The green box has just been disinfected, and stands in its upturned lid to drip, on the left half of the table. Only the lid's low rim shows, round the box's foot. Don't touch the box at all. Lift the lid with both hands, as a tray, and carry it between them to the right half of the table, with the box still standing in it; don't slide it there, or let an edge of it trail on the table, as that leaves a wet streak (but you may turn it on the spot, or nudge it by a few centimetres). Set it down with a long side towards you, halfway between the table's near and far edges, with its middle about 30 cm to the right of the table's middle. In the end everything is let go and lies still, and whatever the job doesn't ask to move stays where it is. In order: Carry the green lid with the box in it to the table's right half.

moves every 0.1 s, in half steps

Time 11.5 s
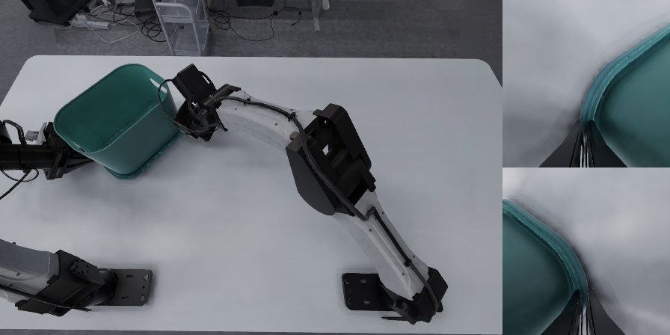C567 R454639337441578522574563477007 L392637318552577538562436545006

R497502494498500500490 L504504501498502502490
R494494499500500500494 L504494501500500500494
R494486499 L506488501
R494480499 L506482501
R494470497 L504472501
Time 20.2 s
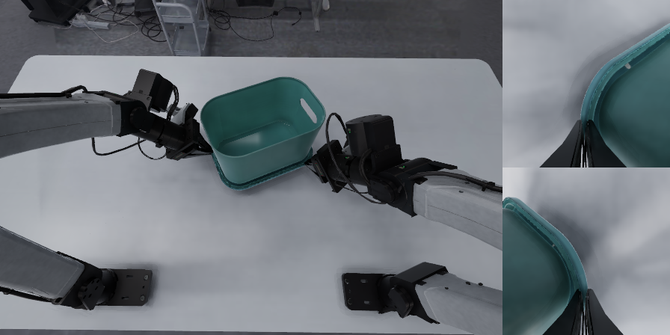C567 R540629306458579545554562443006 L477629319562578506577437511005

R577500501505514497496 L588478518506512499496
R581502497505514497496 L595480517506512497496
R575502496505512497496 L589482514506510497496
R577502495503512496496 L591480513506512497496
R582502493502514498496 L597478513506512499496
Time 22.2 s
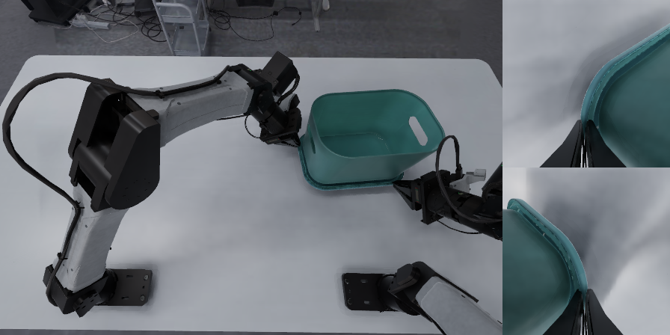C567 R591628291476577559534564431005 L535629323562577487576436487005

R559516484496508499496 L573486496506508497496
R553528481494506501496 L563496495506508499496
R547536480494506501496 L555504494506508499496
R536542485494504501496 L543510496506506499496
R528544488494502501496 L531514496506504499496
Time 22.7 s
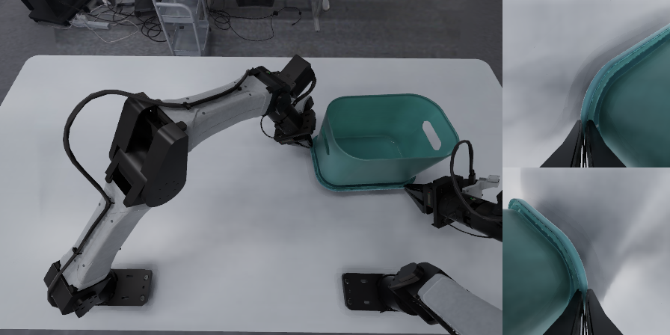C567 R598631290478576561532564431005 L543632324562577485575436485005

R518538486494502503496 L521508493506504499496
R515544482492504503496 L519510493506504499496
R511548479490504503496 L517514490506506501496
R508554475487506504496 L514520488504506501496
R508548473485506504496 L514516486504506501496
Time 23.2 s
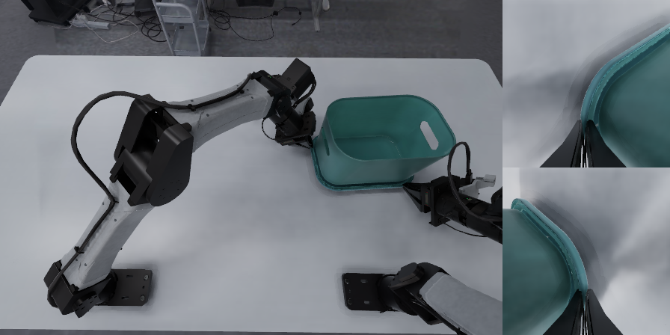C567 R599633292478575563533566433005 L544634325563577486575436485005

R508546473485506504496 L514514486504506501496
R508550473485506506496 L512516484504506501496
R506554473485506506496 L512522484504506501496
R506554471485506506496 L512522484502506502496
R506546471485506506496 L512514484504506501496
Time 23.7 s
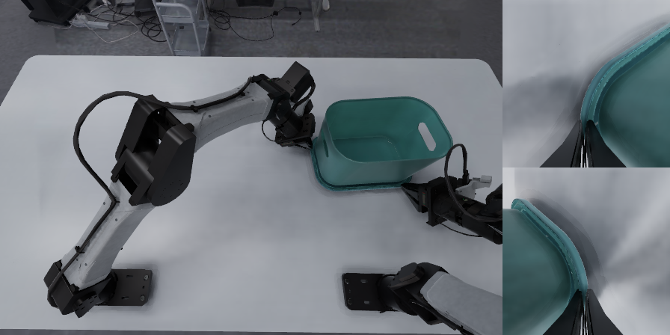C567 R600635292478574563534567434005 L544636325563576487575436484005

R504544468483506506496 L512512484502506500496
R504542468483506506496 L511514481502506502496
R504542468483506506496 L511512481502506502496
R504542468483506506496 L511512481502506502496
R504542468483506506496 L511512481502506502496
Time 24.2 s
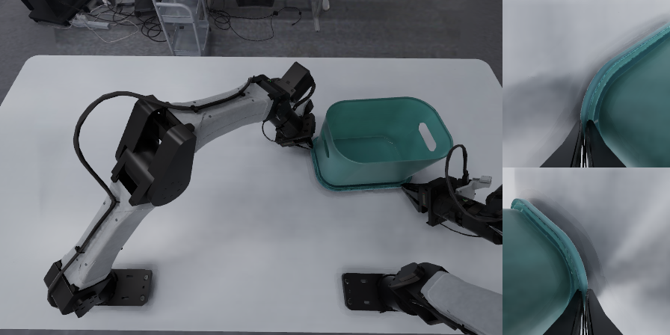C567 R600636292477574564533567434005 L545636325563576487574435484005

R502540468483506504496 L508512483502506502496
R502534472484506502496 L508512485
R501528476484506500496 L506512487
R503524480486506498496 L506512487
R502522482486506498496 L506512489
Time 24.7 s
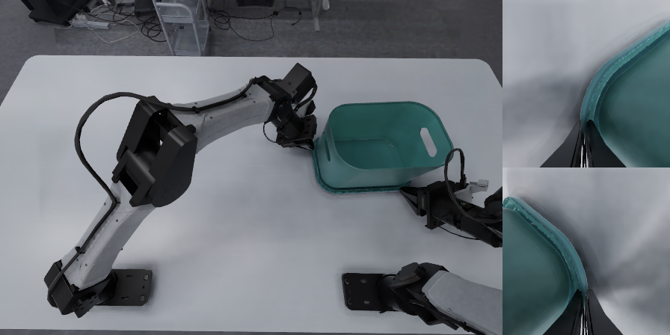C567 R600638290477575562533566432005 L545636324563576487574436481005

R502518484488506500496 L503510490
R502512488492506501496 L503510492
R501510490494504501496 L503510492
R501510492494504501496 L503510492
R501510492494504501496 L503508492
R501510492494504501496 L503510492
R501508492494504501496 L503508492
R501508492494504501496 L503508492
R501510492494504501496 L503510492
R501508492494504501496 L503510492
R501510492494504501496 L503510492
R501508492494504501496 L503508492
R501502490494504501509 L497500495496498501509
R503494490494504501500 L490490499
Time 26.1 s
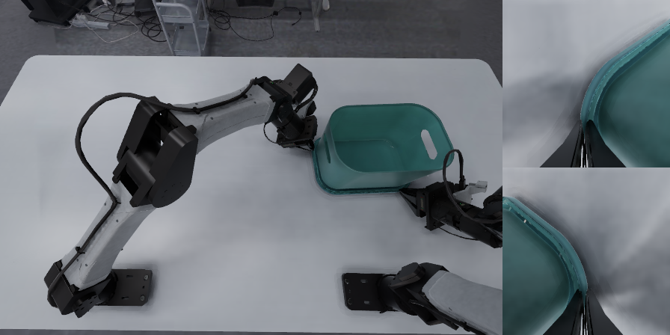C567 R600639290477576561532565431005 L546637324563576486574436480005

R503494492494504501500 L490490499
R505494497 L492490501
R506496501 L492490503
R506494501 L492490503
R506494501 L492492503
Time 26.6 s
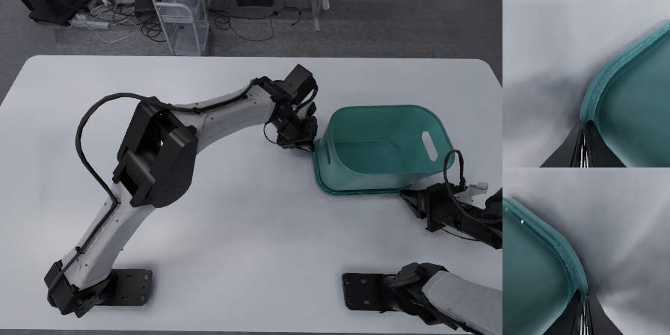C567 R600639289477577560531564429006 L546636323563576485574435480005

R506494501 L491490505
R506496501 L491492505
R506494503 L491492505
R506494503 L493492505
R506496503 L493492507
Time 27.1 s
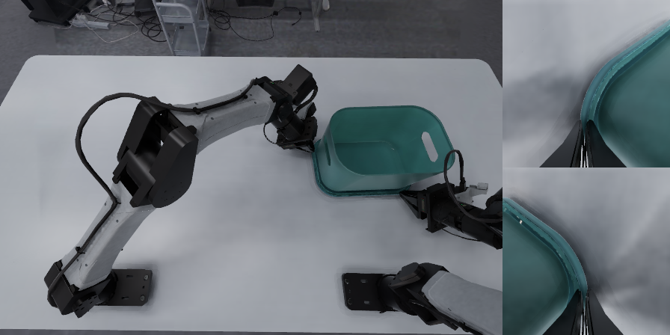C567 R600639288477578559531563429006 L546637323563576484574435481005

R505496505 L493492507
R505496505 L495492507
R505496505 L495492507
R503496505 L495492509
R503496505 L495492509
R503496505502500498514 L497492510504498501514
R503496505502500498505 L497492510504498501505
R503494505 L498492516506498499500
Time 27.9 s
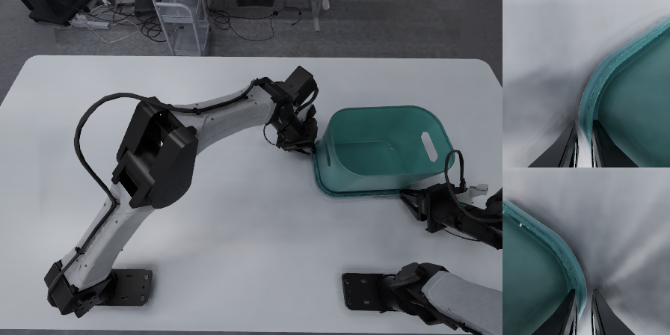C567 R600639288477578558529562427013 L545637321562576483575436483013

R504496503 L498494518506498499495
R501496504 L497492520506498499500
R501496504 L498492518506498499500
R501496504 L500492514506498499500
R501492496 L497492508506500499500
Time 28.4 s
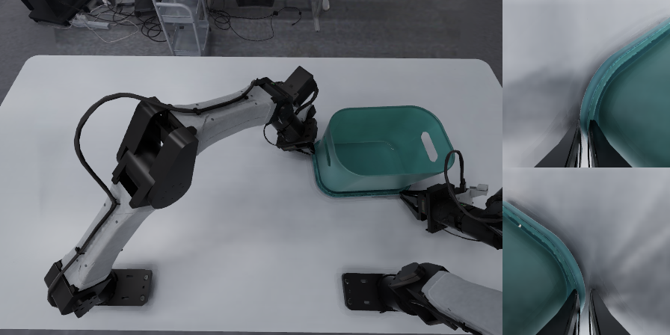C567 R600639288478578558529562427011 L545637321562577483575436483009

R502490488 L494490501
R502480486 L490482501
R506474487 L486478502
R512466489505498497500 L481474507
R517458492507498495500 L475472509
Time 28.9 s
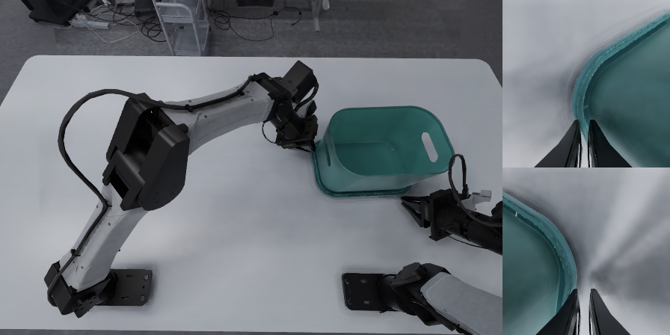C567 R599637283476580555528560425011 L544632321563576485574436481009

R526454487509498493500 L462474513
R529456478511496491500 L454478514
R530458472511496491510 L445478515500500502512
R530460474512492489510 L448480511498502500512
R526464485512492489506 L461484507498502500506
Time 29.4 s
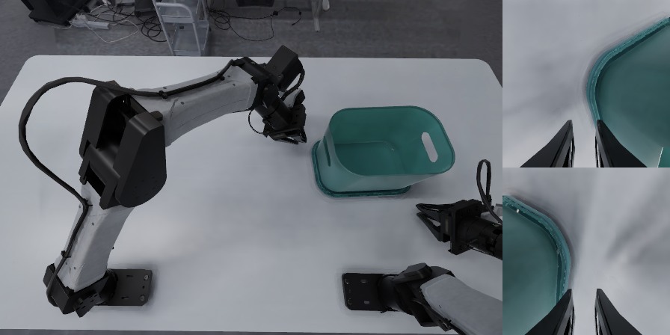C567 R603631276476579556526561425020 L535626325562577487575437482021

R530458476512492488520 L455476506498504498519
R532450460511492491520 L445468506496504497519
R530458474512492488510 L457474506496504497509
R527474496512490484500 L477482507
R511486506509492491500 L495498495498504498500
